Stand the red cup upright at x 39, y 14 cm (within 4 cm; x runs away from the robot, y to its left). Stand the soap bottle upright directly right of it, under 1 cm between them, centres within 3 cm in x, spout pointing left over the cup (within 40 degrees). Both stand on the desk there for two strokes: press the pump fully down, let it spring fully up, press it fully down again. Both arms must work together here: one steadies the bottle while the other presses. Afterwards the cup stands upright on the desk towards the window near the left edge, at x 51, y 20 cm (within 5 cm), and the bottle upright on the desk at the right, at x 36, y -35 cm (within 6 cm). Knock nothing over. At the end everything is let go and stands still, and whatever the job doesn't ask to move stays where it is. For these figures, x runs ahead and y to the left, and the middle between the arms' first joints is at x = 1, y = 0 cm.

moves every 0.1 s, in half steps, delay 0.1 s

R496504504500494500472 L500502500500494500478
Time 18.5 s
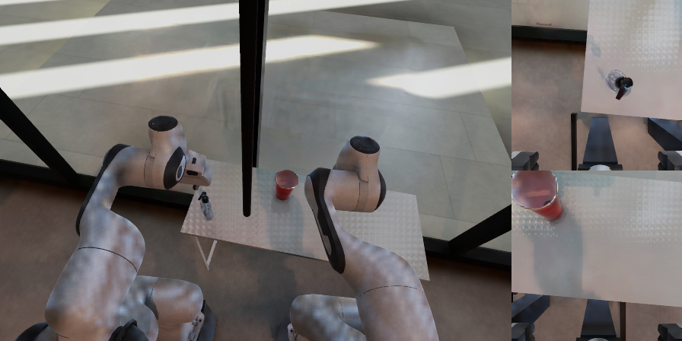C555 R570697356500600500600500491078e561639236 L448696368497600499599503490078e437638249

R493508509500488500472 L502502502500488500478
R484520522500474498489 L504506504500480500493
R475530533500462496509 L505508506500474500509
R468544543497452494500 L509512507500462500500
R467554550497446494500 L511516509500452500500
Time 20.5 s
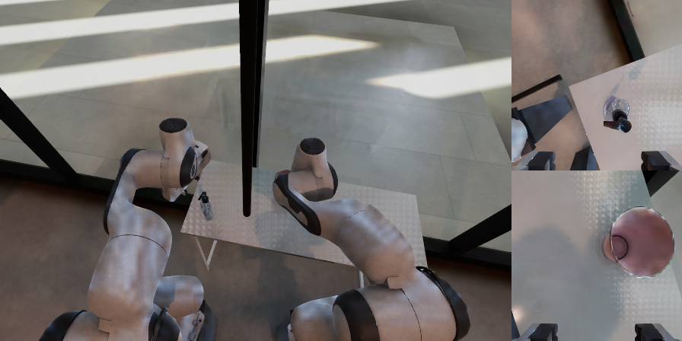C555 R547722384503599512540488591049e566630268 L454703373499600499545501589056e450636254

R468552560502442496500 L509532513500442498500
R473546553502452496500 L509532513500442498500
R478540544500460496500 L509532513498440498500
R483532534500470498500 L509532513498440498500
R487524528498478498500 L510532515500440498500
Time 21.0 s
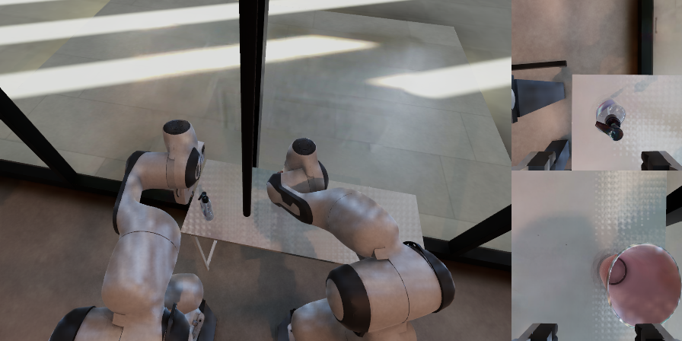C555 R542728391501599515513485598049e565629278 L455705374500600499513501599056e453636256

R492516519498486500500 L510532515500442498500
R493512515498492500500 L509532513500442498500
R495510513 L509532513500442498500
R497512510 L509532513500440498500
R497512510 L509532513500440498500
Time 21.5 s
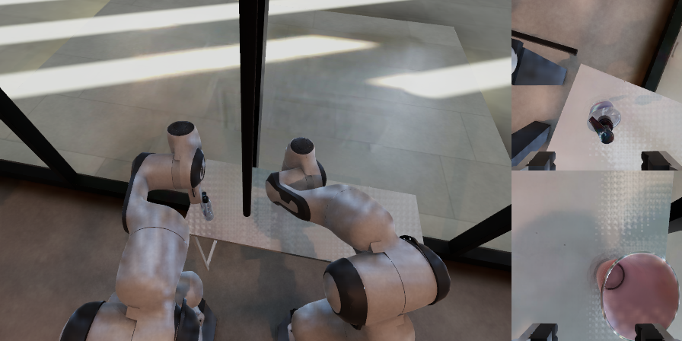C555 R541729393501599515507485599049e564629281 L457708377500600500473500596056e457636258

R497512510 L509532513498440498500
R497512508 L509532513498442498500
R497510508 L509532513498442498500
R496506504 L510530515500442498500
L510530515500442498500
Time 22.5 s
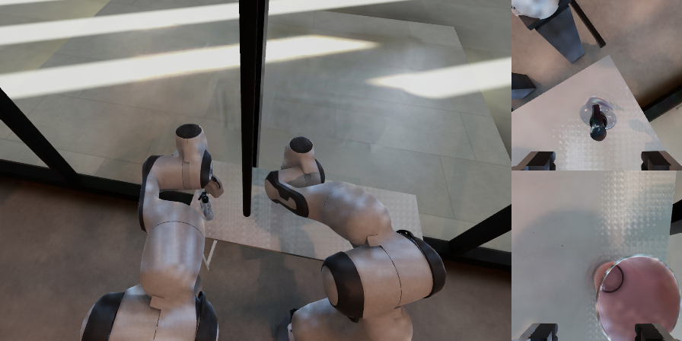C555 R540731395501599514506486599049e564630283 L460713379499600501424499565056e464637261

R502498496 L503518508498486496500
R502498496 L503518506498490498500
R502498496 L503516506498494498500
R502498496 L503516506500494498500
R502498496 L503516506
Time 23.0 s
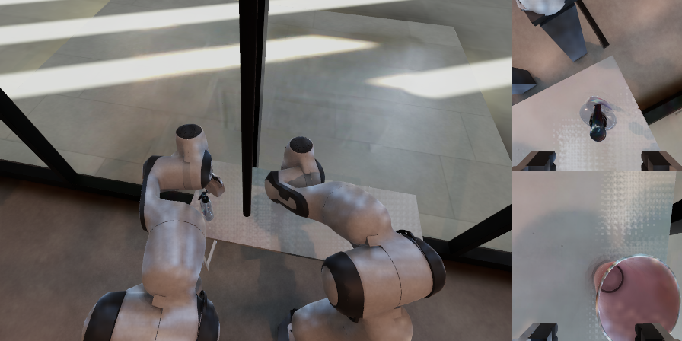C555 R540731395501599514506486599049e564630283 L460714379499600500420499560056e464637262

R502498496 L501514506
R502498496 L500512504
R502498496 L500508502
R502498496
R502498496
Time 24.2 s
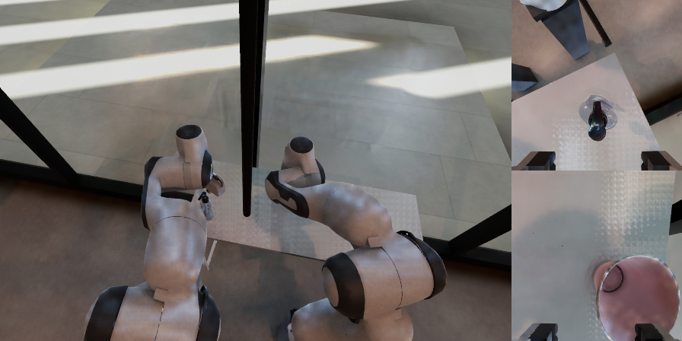C555 R541731394501599514506486599049e564630283 L460716380500600500419500559056e465636263

hold
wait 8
R499520506 L500518496
R499542510 L500540496
R500566516 L499564494
R498582522 L499576494
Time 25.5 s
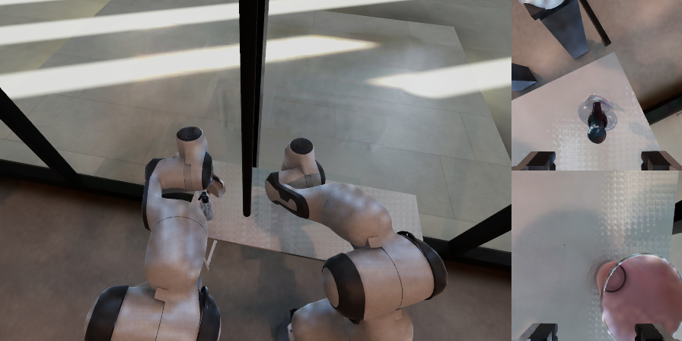C555 R541732393501599514506486599049e564630283 L460718380499600501419499559056e465637263

R497574524 L500562496
R497572526 L502556502
R497564526 L505550508495500494500
R498548524 L507540509495502494500
R498540522 L507534511495502494500
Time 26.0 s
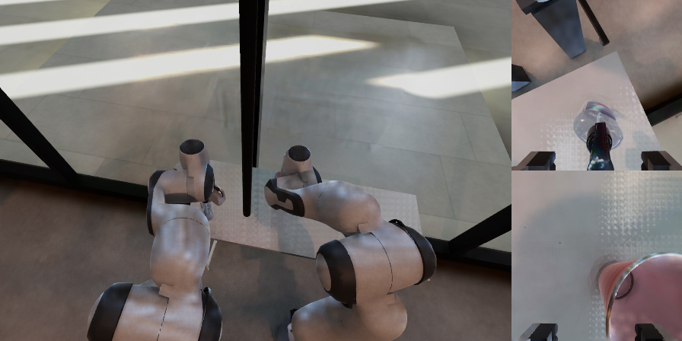C555 R541743395501599513506487599049e562631290 L460728378498600502419497558056e465636264

R498536522 L507530511495502494500
R498528520 L507522511495502494500
R498524518 L507518509495502494500
R498520518502500500495 L507514509496500496495
R498518518502500500495 L507514509496502496495
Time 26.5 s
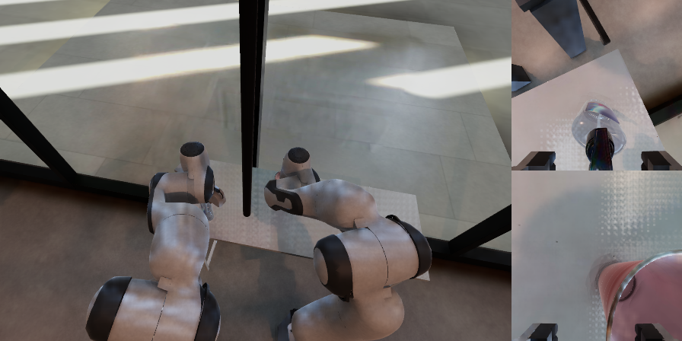C555 R541745395501599513506487599047e561631292 L460730378498600502419497558054e464636266

R498518518502500500491 L507512509496502496491
R498518518502500500491 L505512510496500496491
R498518516502500500491 L505512510496500496495
R497514514500500500491 L503508510496500496491
R497508510500500500491 L503502508498500498491
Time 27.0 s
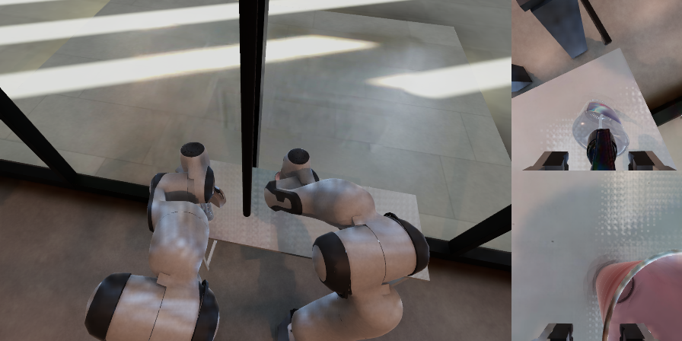C555 R541747396501599514506486599020e561632294 L460732379499600500419499558033e464635268

R497500508500500500491 L503496508498500498491
R496496504500500500493 L501492506500500500491
R498494500500500500493 L496492502500500500491
R498496498500500500495 L496494500500500502492
R498498496500500500495 L496494498500500502495
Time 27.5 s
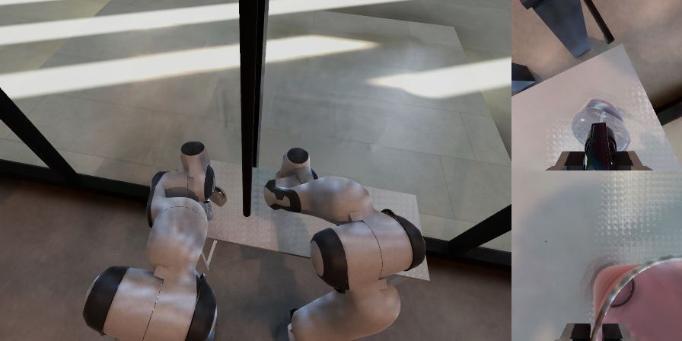C555 R541748398501599515506485599007e560632296 L461733380501600500419501559017e463634270

R500498496500500500495 L496494498500500502495
R500480496500500500506 L498476498500500502495
R500464496 L498460498500500502506
R502460496 L498458498
R501462492 L494462497
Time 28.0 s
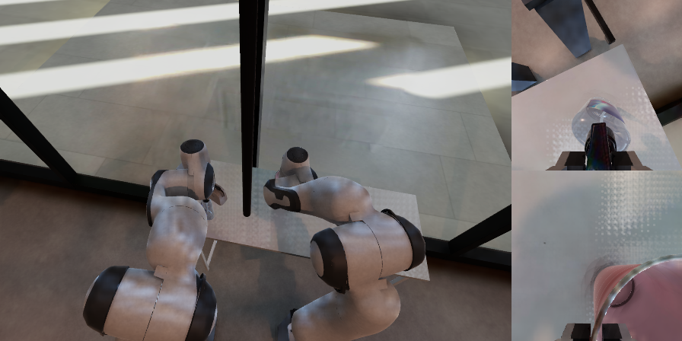C555 R540747399501599515506485599007e560632295 L461731380502600499419502558016e463634270

R503470488 L491474493
R503478486 L489482489
R504484483 L489486487
R505486485 L489488487
R505486485 L489486489
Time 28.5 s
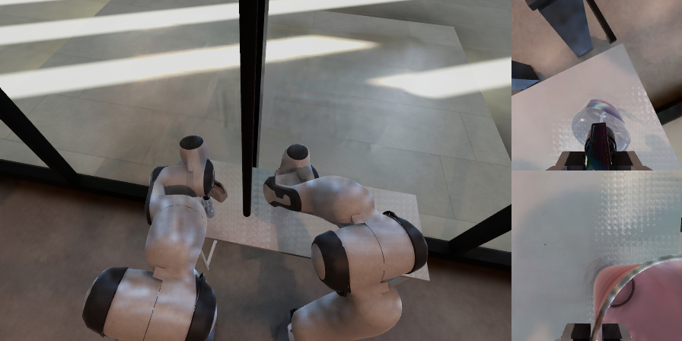C555 R540744399501599515506485599007e561632294 L462728381502600499419502558016e463634269

R503490488 L491488489
R501494490 L493492491
R501500492 L495498492
R501504494 L497504494
R502504498 L499508494
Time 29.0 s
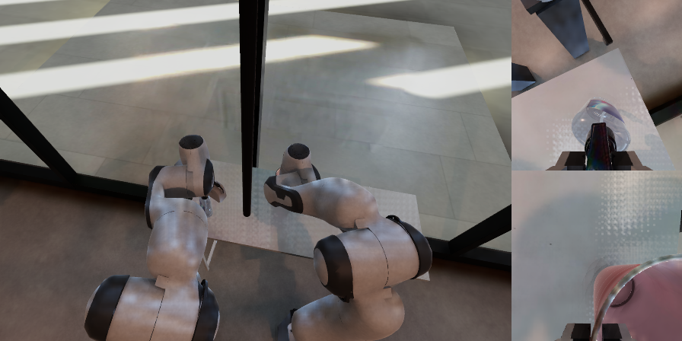C555 R541742397501599514506486599007e561631292 L460726380500600500419500558016e464635267

L502508498
L502506500
R498500504 L504502502
R498500504 L504502504
R498500504 L504500504
R498500504 L504500504
R498500504 L504502504
R498500504 L502502504
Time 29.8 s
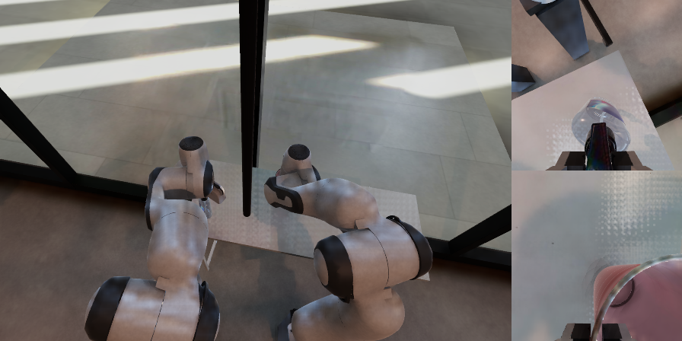C555 R541742397501599514506486599007e561631291 L460727379499600500419500558016e464636266

hold
hold
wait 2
R481502494 L502502516500508498500
R462502486 L503502530500514498500
R437502474 L505504550498526498500
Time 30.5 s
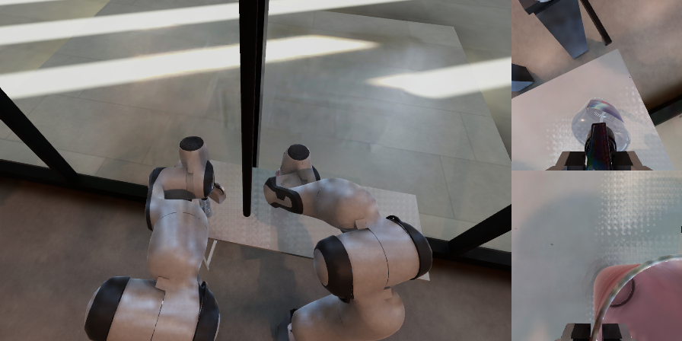C555 R540742397500599515505485599007e561631291 L460727380499600501419499559016e464635267

R418502464 L509504567496532498500
R411502457 L512502581496536496500
R409502453 L513504589495538494500
R413500453 L512504593495538494500
R419498452502502496500 L508504594493538495500
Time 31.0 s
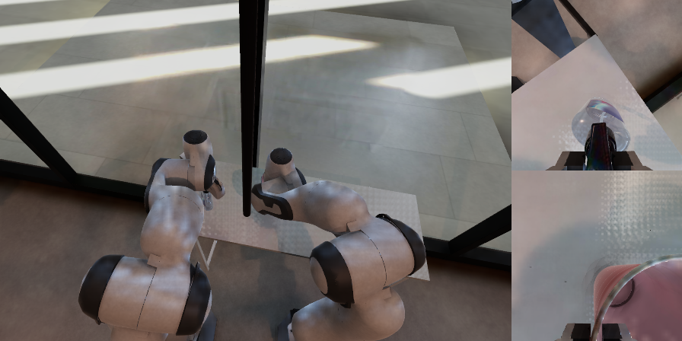C555 R522743391499599514505486599007e558631290 L461727390498600502434497575016e458632278

R421496454 L508502594496538496500
R421496452 L508500594496538496500
R421496452502502498500 L509500592496538496500
R421496454 L509500592496538496500
R419496456 L509500592495538494500
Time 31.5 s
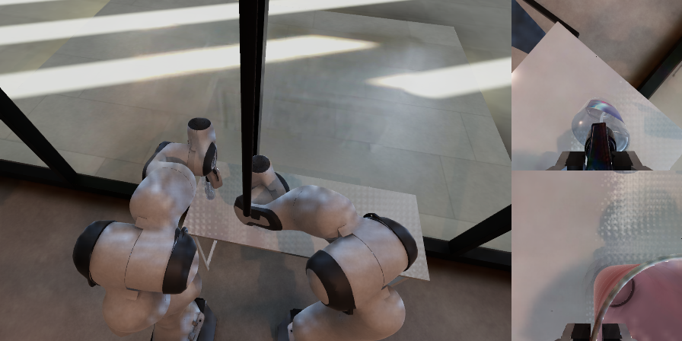C555 R505743383499599515505485599007e556631289 L463728404498600501453498588016e451631293

R419496458504502496500 L507498592497538494500
R417496460 L507498590497538494500
R414496463 L505498588495538494500
R412498467 L507496586496536496500
R412502469 L505496570496528496500
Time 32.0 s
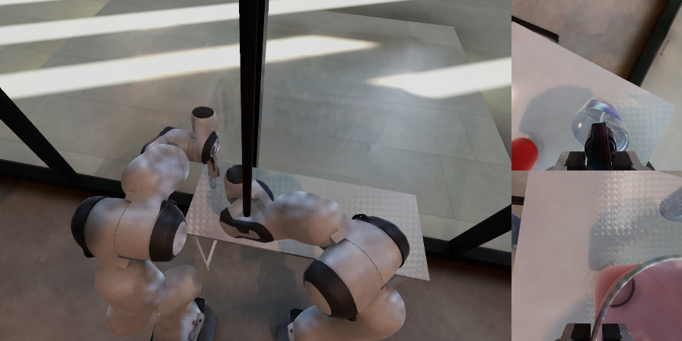C555 R489742375499598518505482598007e553631288 L464729417498600502475498597016e443632306

R411510471 L505494552496520496500
R424514480497502494500 L504492534496514496500
R443526490497502494500 L502490520496508498500
R462532500497502494500 L499488514496506498500
R479538506497502494500 L499488510496504498500
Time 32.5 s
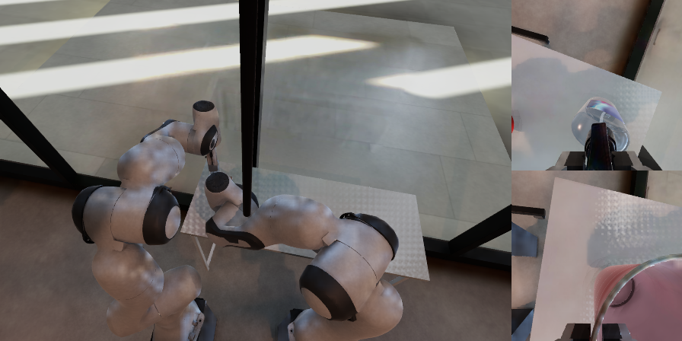C555 R477742369499598518504482598007e550632289 L464729423500600502482498598016e440634313

R485542508497502494500 L499488510
R487538507 L499488508
R485536510 L499490508
R485526510 L499492510
R485520510 L499496508
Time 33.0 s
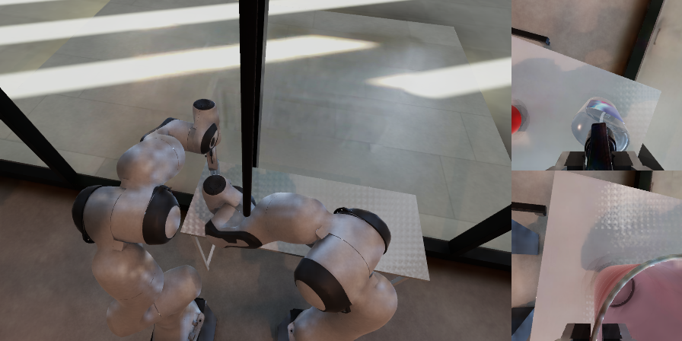C555 R477746369501599517504483599007e548633292 L465728423500600501483499599016e439634314

R487516509502502500530 L497500506
R487512509502502500530 L496502502
R489512509502502498519
R491514507
R491514507
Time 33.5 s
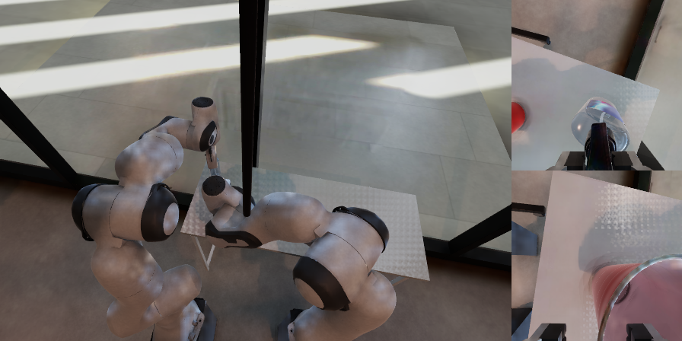C555 R476747369501598518504482598036e548633293 L464728424501600500484501599016e438635315

R492510505 L502498498
R494506505
R498500504
R502470498
R503442490
